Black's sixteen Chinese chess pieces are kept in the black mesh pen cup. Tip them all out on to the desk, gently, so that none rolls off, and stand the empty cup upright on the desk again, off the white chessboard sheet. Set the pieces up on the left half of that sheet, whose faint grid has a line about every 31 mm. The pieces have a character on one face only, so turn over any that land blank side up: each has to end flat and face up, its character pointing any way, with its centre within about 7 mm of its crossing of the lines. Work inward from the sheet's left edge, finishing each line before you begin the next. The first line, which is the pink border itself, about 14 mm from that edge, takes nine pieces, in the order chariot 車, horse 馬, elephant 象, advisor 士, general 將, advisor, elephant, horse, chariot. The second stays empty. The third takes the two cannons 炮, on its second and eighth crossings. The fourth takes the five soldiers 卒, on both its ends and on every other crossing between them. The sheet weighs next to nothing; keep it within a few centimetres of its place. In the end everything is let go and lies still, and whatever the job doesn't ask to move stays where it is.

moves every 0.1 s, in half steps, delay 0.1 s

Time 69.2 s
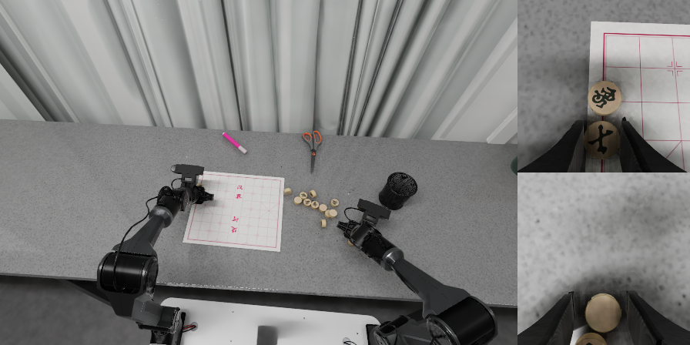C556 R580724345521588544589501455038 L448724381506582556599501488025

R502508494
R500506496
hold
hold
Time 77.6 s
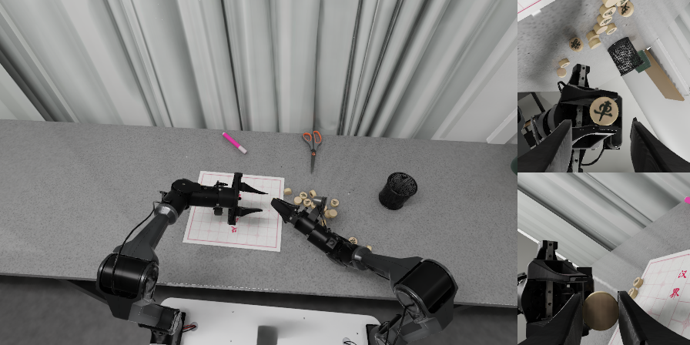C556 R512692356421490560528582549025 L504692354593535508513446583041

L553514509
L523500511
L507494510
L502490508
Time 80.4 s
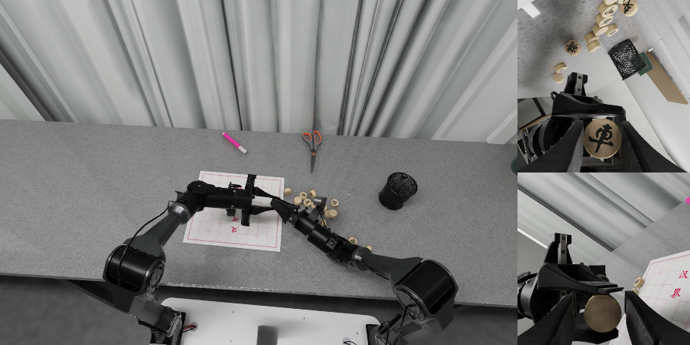C556 R512692355421490560528582550036 L512694355593536509513446583025

hold
hold
R510502493 L490494501
R519504487 L478490499
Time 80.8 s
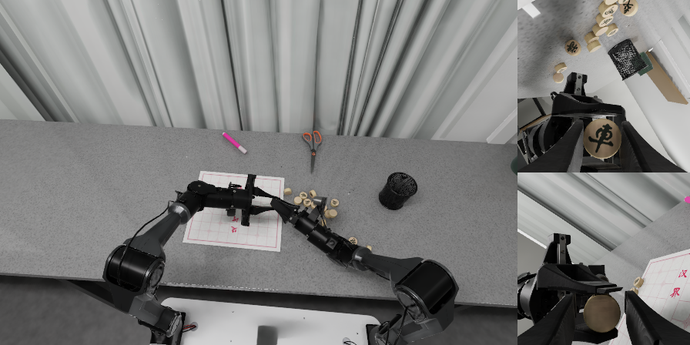C556 R512692355421490561527583549036 L512694355593536508513446583025

R526510504501508490500 L471506512511502509500
R532516530503516480500 L467524524525504521500
R535520548502522472500 L466536534534506528500
R540524558502526468500 L463540544540506532500
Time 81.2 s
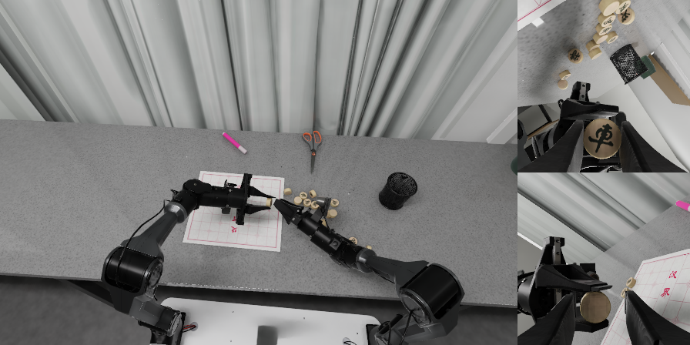C556 R515693356423495563534581548036 L508695356591540509518441579025

R544520559502526468500 L459544555540504534500
R546520557500526468500 L457548559540504536500
R547520555498526466500 L453546559540504536500
R549520553498524466500 L451544559540506536500
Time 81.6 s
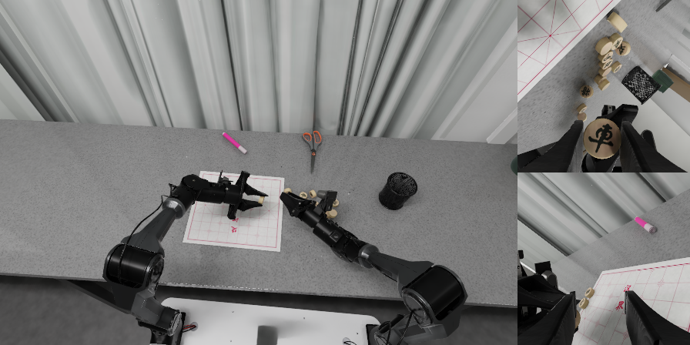C556 R521697364431509572554572543036 L502701362584552514533430564025

R553520549496522466500 L447540559540506538500
R553520545494522466500 L446538561540506538500
R554520539492520466500 L444536564540506538500
R556522537490518467500 L442534564542508539500
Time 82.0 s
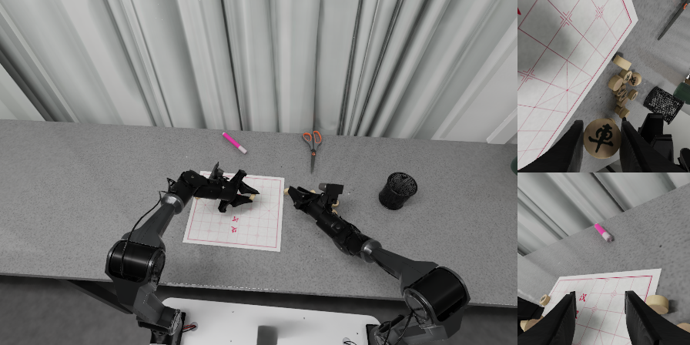C556 R529701371443523579571561533036 L495707369575563520549426547025

R558522531488516467500 L438532566542508539500
R558524527486514465500 L436528566543510541500
R557524521484512465500 L434526568541510542500
R557524517482512465500 L432522568541510542500
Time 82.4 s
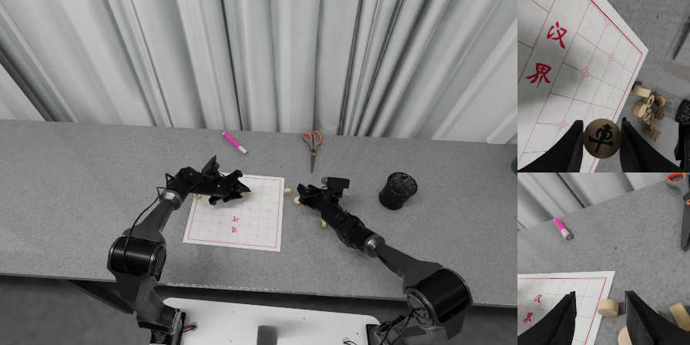C556 R537705376455539581584549523036 L488711375566571525565430528025

R561526508478508463500 L430520568541510544500
R564530502472506462500 L428516568543510543500
R562530494470502464500 L426512571543512543500
R557528487468500466500 L424508571543512545500
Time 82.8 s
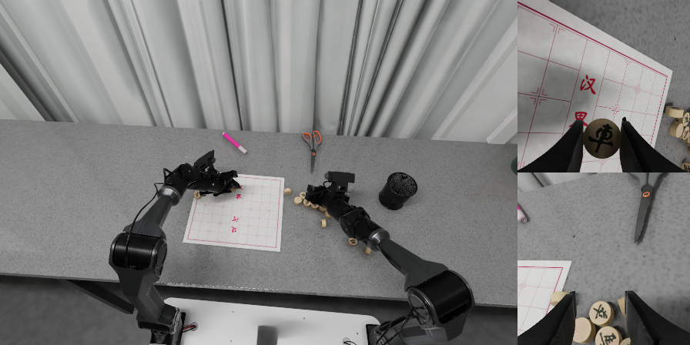C556 R546709377468557576593534514036 L479715382555578532579440510025

R551526479466496470500 L422504571541514546500
R548526471466494472500 L422500571541514548500
R544524463464490474500 L420496571541514548500
R539524458463488478500 L420494571541514548500
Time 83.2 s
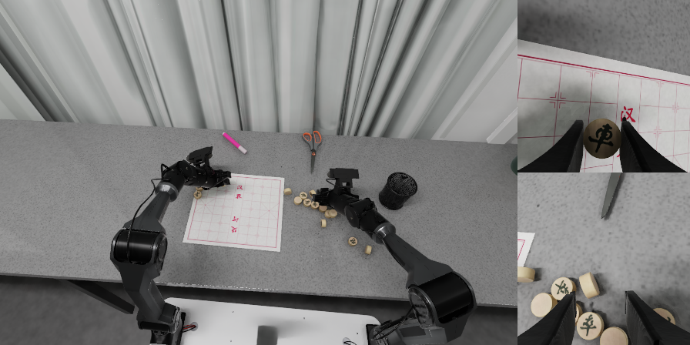C556 R554712374476573564597521512036 L470718388543582538590456493025

R528518468471492486500 L440490560534508536500
R522516467473490488500 L443486558532508534500
R518514465473490490500 L443482556532508534500
R520514463473488490500 L441480558534508534500
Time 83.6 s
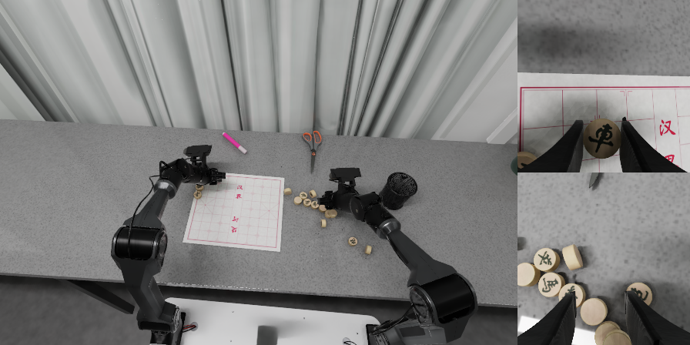C556 R557713369479583552598515515036 L463719393534584542594472481025

R516514471478492493500 L451478551530504526500
R512514471480494493500 L455478549528504524500
R510514471480494495500 L459476549528504524500
R510516471480494495500 L459476549528504524500
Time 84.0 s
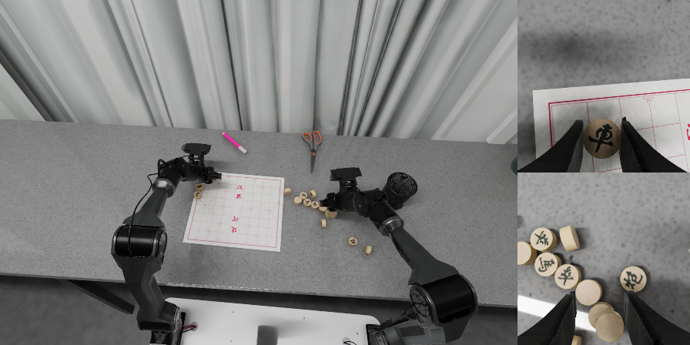C556 R559712366479587545597514519036 L459720396529585545595481474025

R512516471480494495500 L459474547527502522500
R510516471480494495500 L459472547527502522500
R510516471480494495500 L459472547527502522500
R510516471480494497500 L461472546527502522500
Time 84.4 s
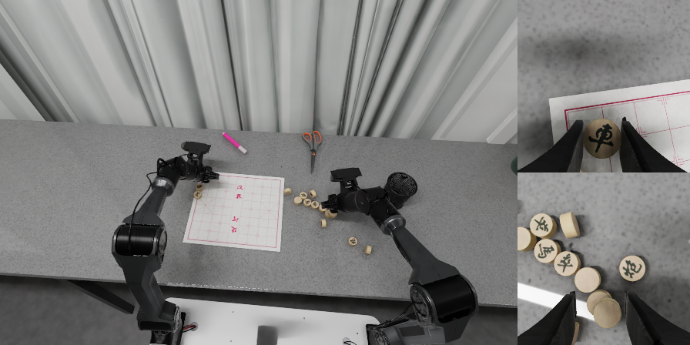C556 R559712364479589539597513522036 L456720397525585547595488470025

R509516475482496497500 L467472544527500518500
R507518480484498499500 L470472540525498515500
R505518482486500499500 L474472538523498513500
R507518482488500499500 L474472536523498513500
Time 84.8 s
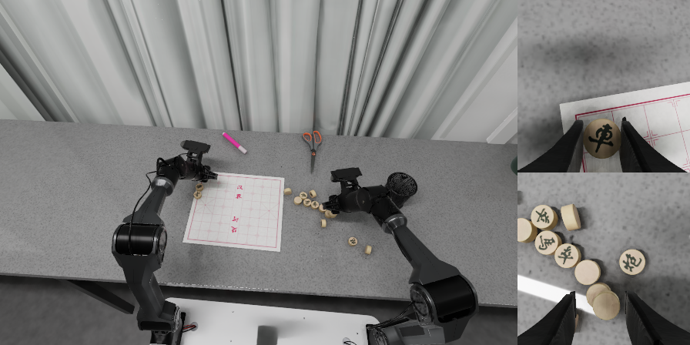C556 R560712363479591537596513524036 L455720398523585548594492468025

R507518482488500499500 L476472536523498511500
R505518482488500499500 L476472536523496511500
R505518484488500499500 L480474531519496509500
R503516488490500499500 L485478525514496507500
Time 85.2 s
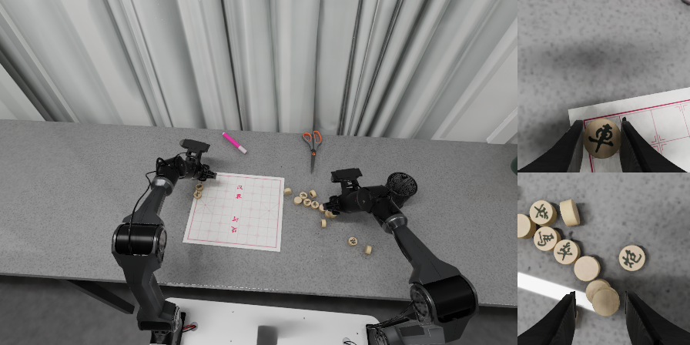C556 R560712362479591535596513524036 L453719400521583551595496468025

R502512494494500498500 L491482519510498503500
R502510498 L497490510506498502500
R500506500 L498494506
R500504498
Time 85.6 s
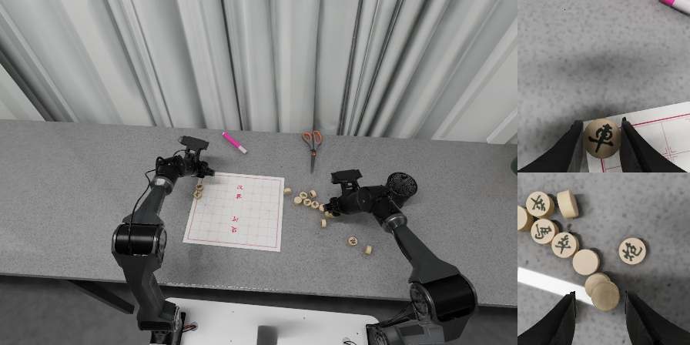C556 R561713361479592532596514523036 L452717403519581555595500468025

hold
hold
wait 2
R500516502 L500514500
R500526504 L500524502
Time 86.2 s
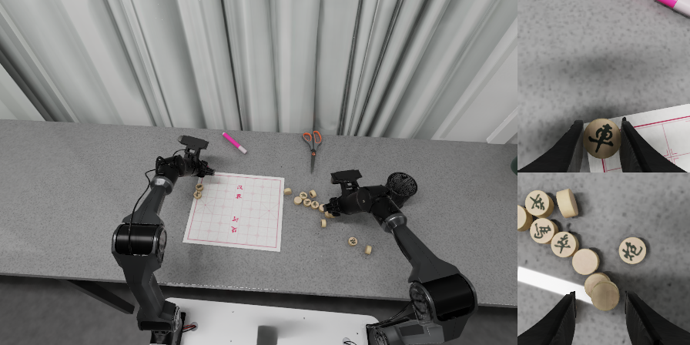C556 R561714361479593532596514523036 L451717403518581556595500469025

R498528506 L500528500
R496524508 L502534498
R496518508 L504534496
R496516508 L504532496
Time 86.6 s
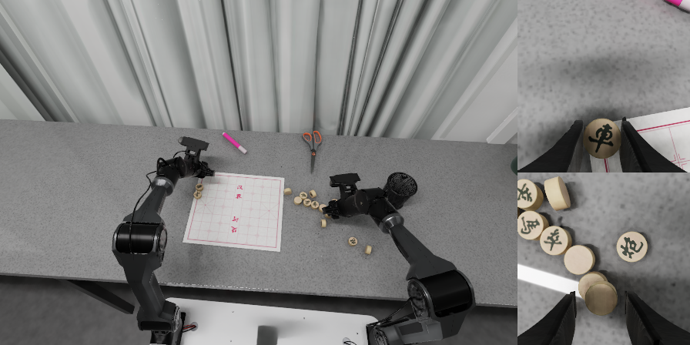C556 R561718361480593530597513522036 L451719404518580557595501469025

R494510506 L504526496
R494510506 L502526496
R496512506 L502526494
R494510504 L504524494
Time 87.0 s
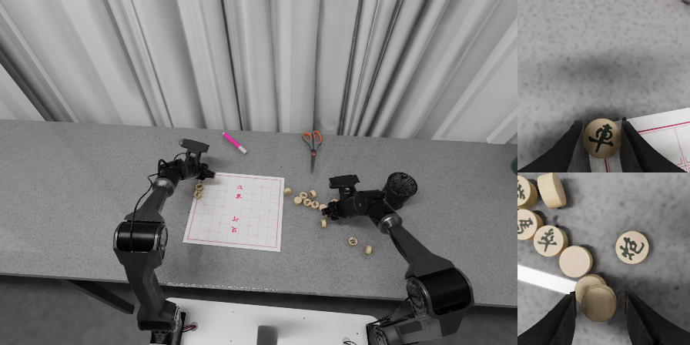C556 R561721361480593530597513522036 L451722404518580557595501469025

R494508504 L504522494
R494504504 L504518494
R494502504 L502516494
R494500504 L502514494
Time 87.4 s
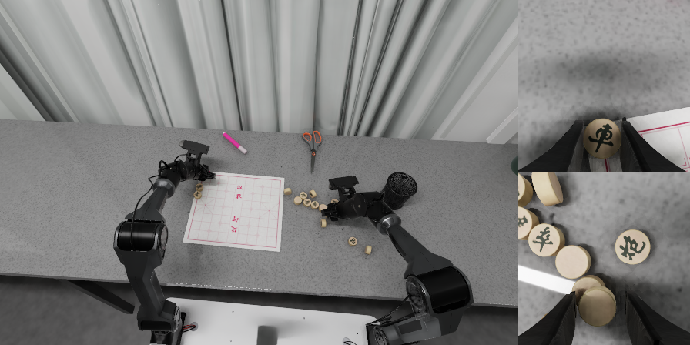C556 R561723361480593531597513522036 L451723404518580557595501469025

R494498504 L504514494
R496498504 L504514494
R494498504 L504514494
R496498504 L502510496
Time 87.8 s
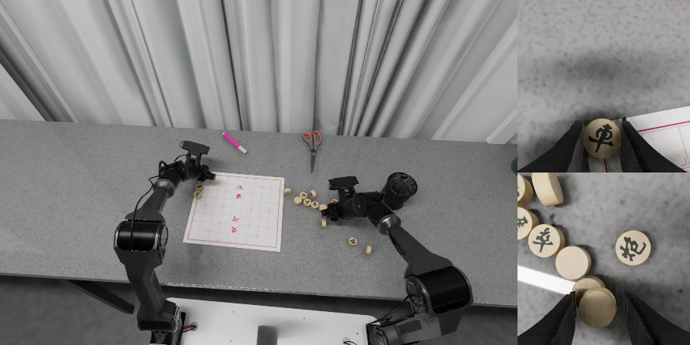C556 R561723361480593531597513522036 L451724404518580557595501469025

L502506498
hold
hold
R500500500500500500483 L500502498500500500514
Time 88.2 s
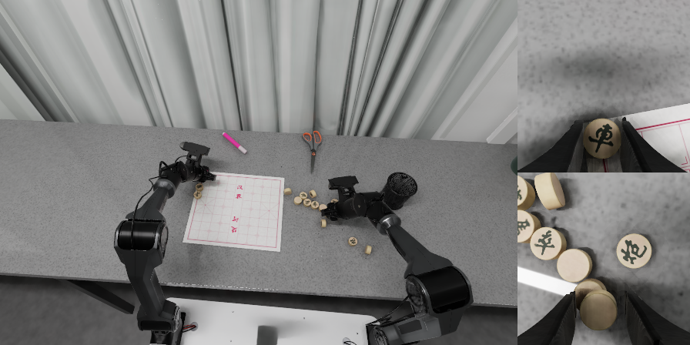C556 R561723361480593532596514523036 L451725404518581556595500469025

R500500500500500500483 L500500498500500500512
R500500500500500500491 L500500500500500500506
R500500500500500500494
R500500500500500500494
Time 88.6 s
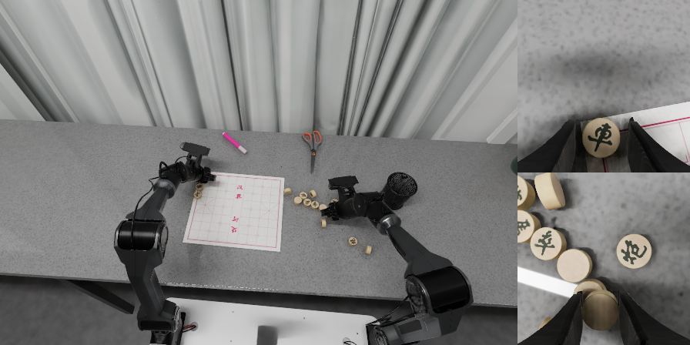C556 R561722361479593532596514523025 L451725403518581556595500469036

R500500500500500500494
R500466500500500500504 L500464500
R500432498 L500430498
R500436498 L500436498
R502454498 L500456496
R504476498 L500480494
